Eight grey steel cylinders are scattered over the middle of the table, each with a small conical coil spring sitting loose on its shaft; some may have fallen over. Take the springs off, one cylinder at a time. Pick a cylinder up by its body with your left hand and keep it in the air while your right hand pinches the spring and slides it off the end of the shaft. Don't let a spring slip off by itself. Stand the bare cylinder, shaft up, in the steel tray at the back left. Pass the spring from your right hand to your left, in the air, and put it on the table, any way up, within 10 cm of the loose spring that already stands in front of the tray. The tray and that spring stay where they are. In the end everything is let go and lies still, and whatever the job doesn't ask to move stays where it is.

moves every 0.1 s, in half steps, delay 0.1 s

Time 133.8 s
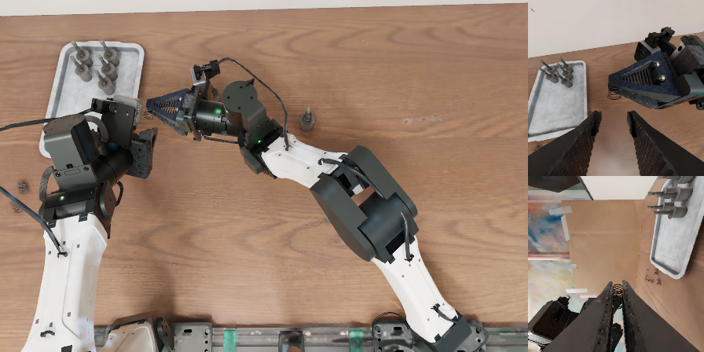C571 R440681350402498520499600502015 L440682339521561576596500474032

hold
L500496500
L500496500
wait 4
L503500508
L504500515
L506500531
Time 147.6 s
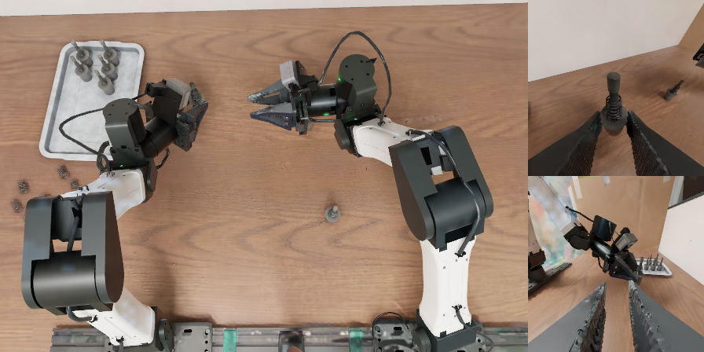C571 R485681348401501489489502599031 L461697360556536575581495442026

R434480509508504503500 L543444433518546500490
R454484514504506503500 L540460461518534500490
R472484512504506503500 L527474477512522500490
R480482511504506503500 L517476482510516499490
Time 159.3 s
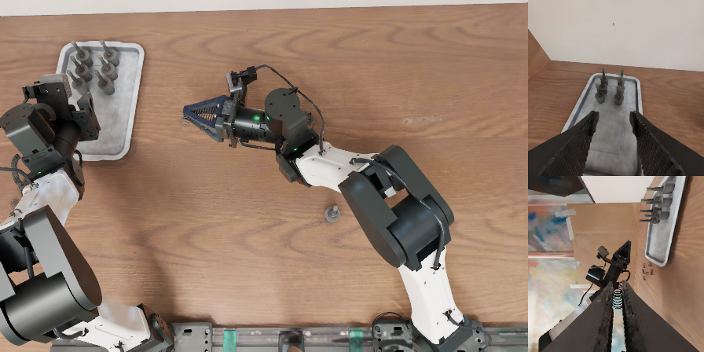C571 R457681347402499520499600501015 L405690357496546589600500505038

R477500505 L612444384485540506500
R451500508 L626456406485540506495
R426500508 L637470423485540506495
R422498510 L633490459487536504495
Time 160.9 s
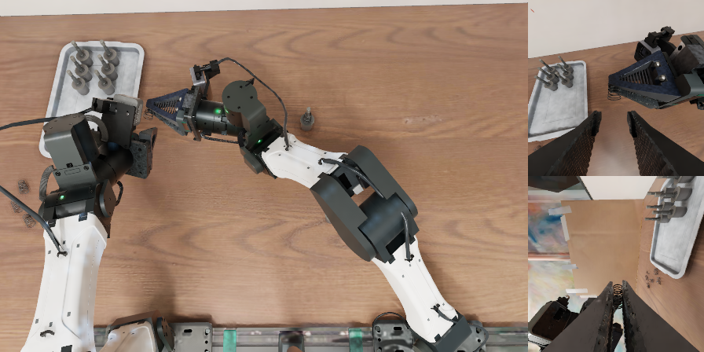C571 R440681350402499519499600501015 L440682339520561576596501473032

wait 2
L501498506
L502500512
L506500527
L507504539
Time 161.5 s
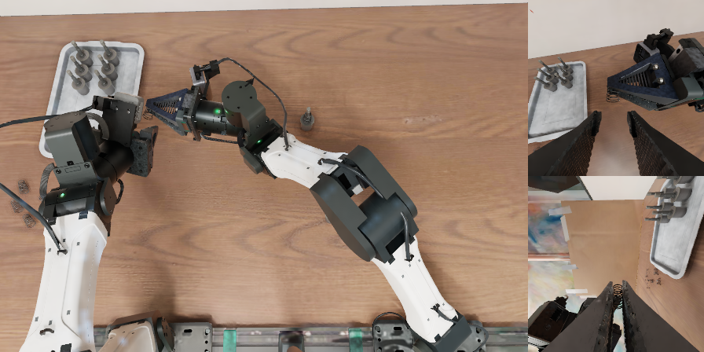C571 R440681350402499520499600501015 L440682340521562576596501473032

L505500539
L500500528
L498498516
L499498510
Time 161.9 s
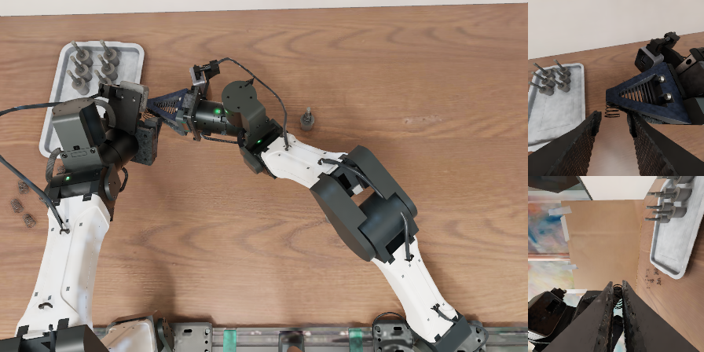C571 R440681350402499520499600501015 L441682345521563575596500473032

L499496508
L499496508
L499496508504500499495
L499498508504500499495
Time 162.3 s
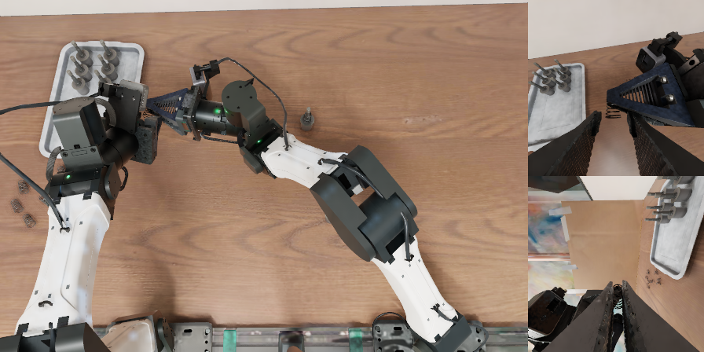C571 R440681351402499520499600501015 L441682346520563575596500474030

L499498504502500498490
R501502496 L500500500502500500490
R501504496 L502500500500500500490
R502504498 L502502500500502500490
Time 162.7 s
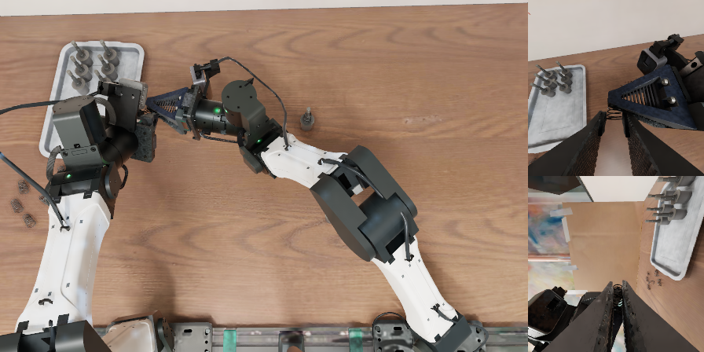C571 R440681351402498521499600502015 L441682346520562576597501474019

R500504498 L502500500500502500491
R500504498 L502500498500500500491
R500502498500500500517 L502500498500500500495
R500504498500500500517 L500500498500500500495
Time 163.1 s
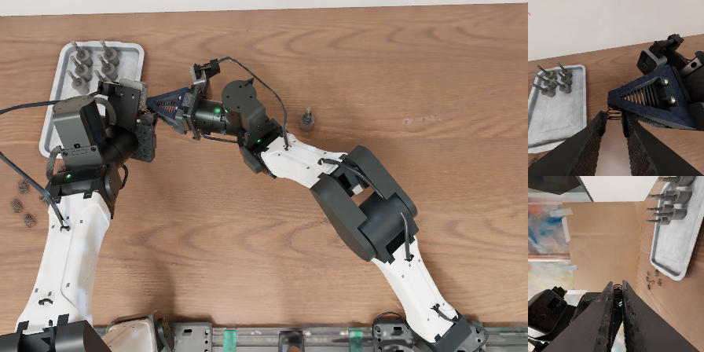C571 R440681351402498521499600502021 L441682347520561576597501474017

R502504498500500500510 L500502498500500500495
L500502498500500500505
L494504483498498500500
L490506466496496499500
R515504496 L461518432494484499500
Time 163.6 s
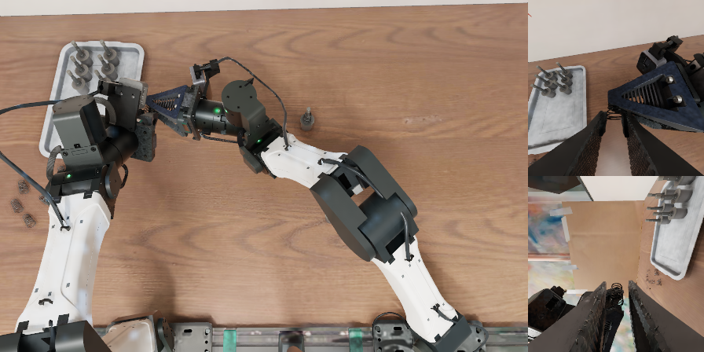C571 R440681351402498520499600502031 L441681346520561577597501474017

R527504494502500498500 L435530400490474499500
R568500491513502494500 L399550392486464498500
R601480487527504494500 L383560398486460500500
R636452492545508492500 L373572406484460500500
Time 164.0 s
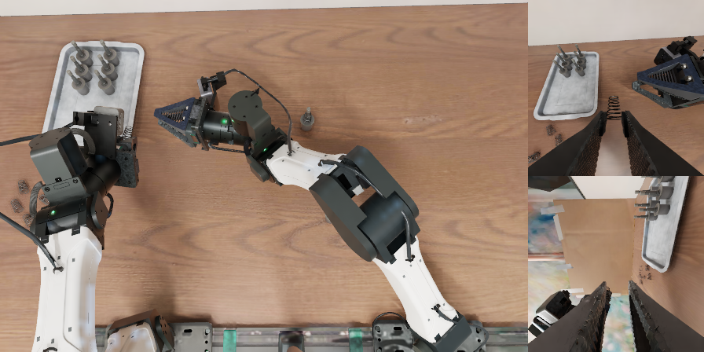C571 R445689347402504519504600500031 L429684333508563577599500490017

R654426496560508492500 L373578410482462500500
R657426491570508487500 L376584417482464498500
R655438484575506484500 L381594422482464498500
R654452480579506480500 L399612438482470498500
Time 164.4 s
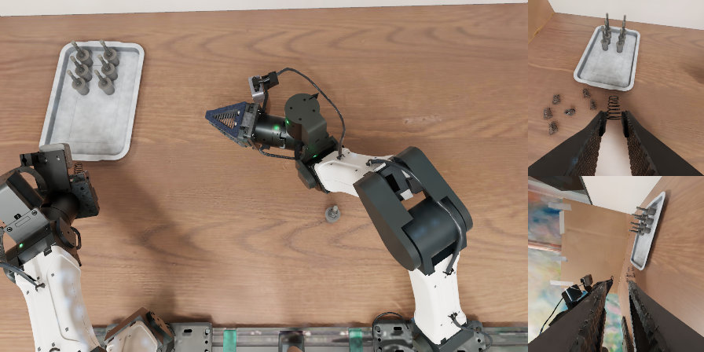C571 R470687347404506526512597522031 L404695320488569571598500517017

R654456480582504479500 L416622448482472496500
R654458480584504477500 L454620466485482494500
R652458478584504475500 L483614476487486494500
R651460476586502473500 L500594484488492496500
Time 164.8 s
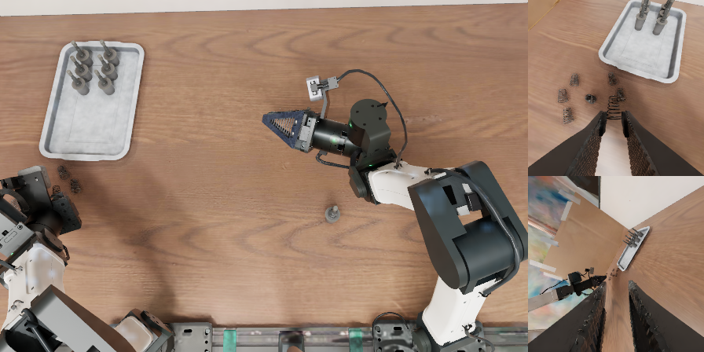C571 R497685345406508534526582552031 L390711316478572566595501531017

R651462474587502471500 L504582484489492494500
R649464473587502471500 L506562483489492494500
R647466469587500469500 L508548483491494495500
R637468468583498471500 L510534483493496495500
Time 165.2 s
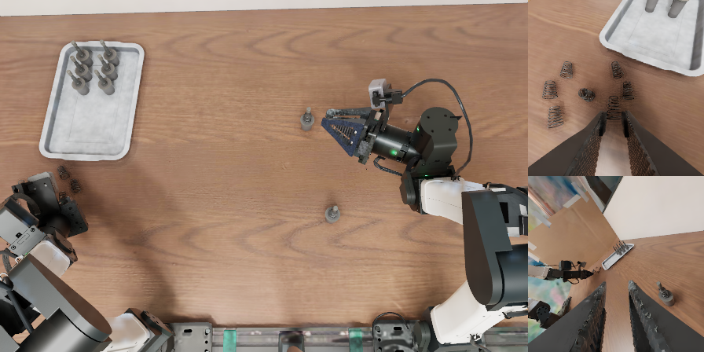C571 R528683344410506544541548577031 L389721316476573564594501534017

R628470467579498470500 L510526483493496495500
R603474467568496475500 L511522481493498495500
R583478471557496477500 L510522483493498495500
R554488477536494485500 L510520483494498497500
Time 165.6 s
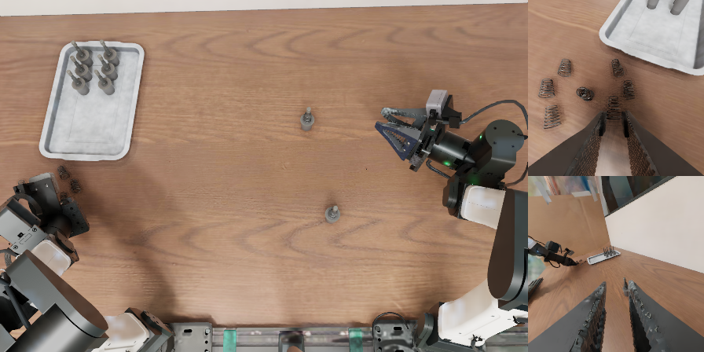C571 R546679341412501548548513587031 L388721316476573564594501534017

R537502483519496490500 L510520483494498497500
R518500488509496495500 L508518485494498497500
R511498491 L503510492
R507496495 L501506496
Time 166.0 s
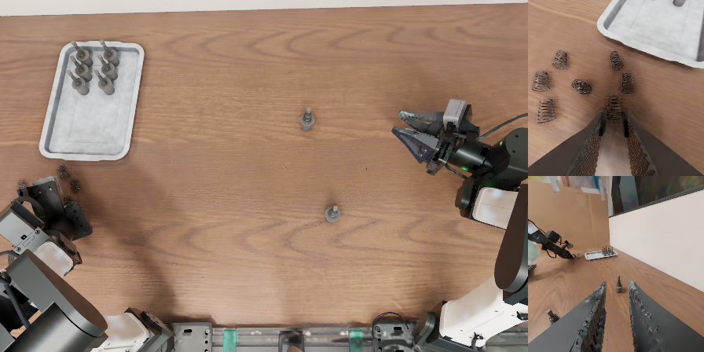C571 R552679339411500546546500589031 L390723314477575562594501534017

R508496499 L501504496
R508496499
R508496501
R506496501
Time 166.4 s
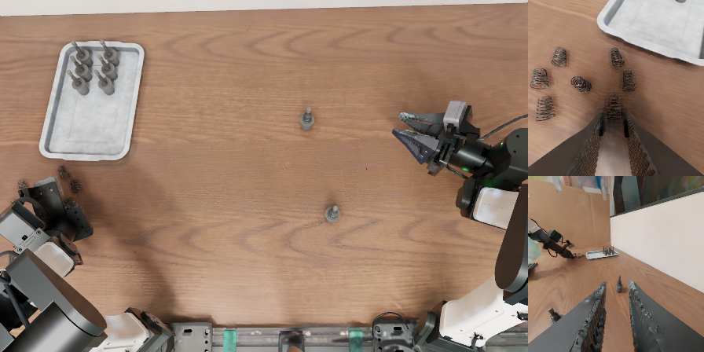C571 R552679339411500546546499589031 L390724314477575562594501535017

R504496501
R502494500
R500494500
R500494500
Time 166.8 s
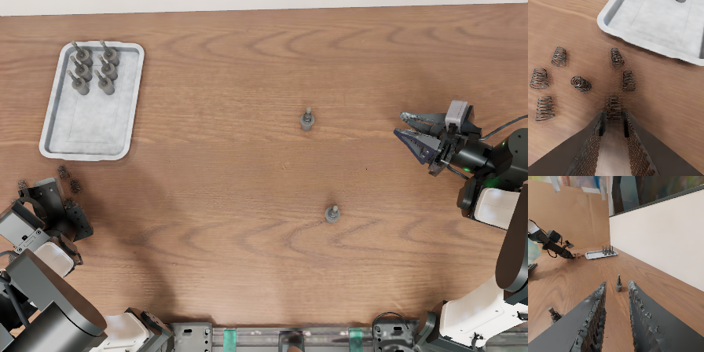C571 R553679339411501546546500589031 L390724314477575562594501535017

R500494500
R500494500
R500494500
R500494500
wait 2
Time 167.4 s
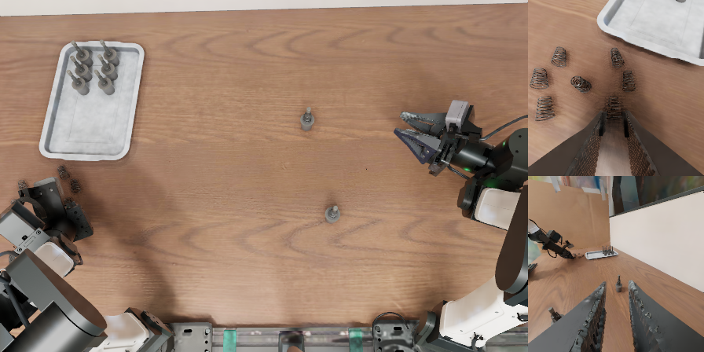C571 R553679339411500546546499589031 L390724314477575562594501535017

hold
hold
L500500500500500500514
L500500500500500500514
L500498500500500500508
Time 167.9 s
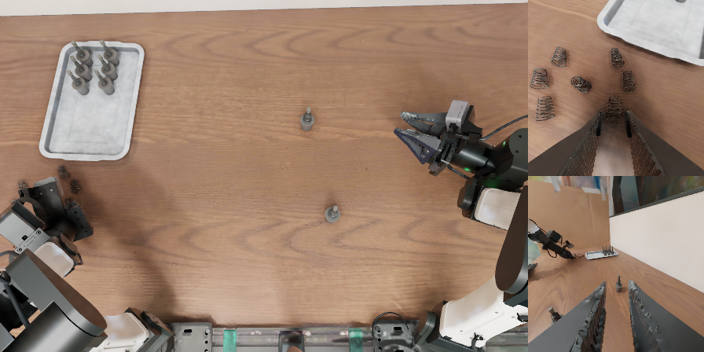C571 R553679339411500546546499589031 L390724314477575562594501535026

hold
L500486500
L500474500
L502432502506506501500
